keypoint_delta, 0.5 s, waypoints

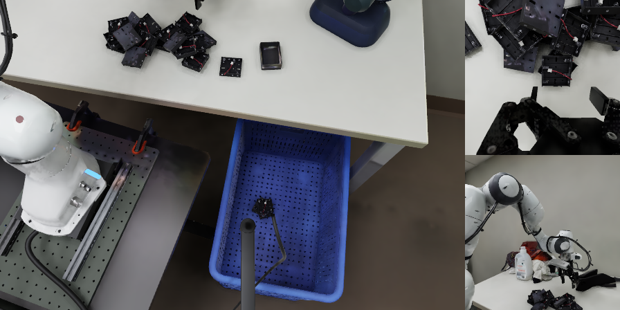R -133 733 790, -1 100 0, -84 -1 54, 79. Camera 831, 0 92 39, 100 0 0

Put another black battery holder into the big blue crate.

R495566489498500501505502497
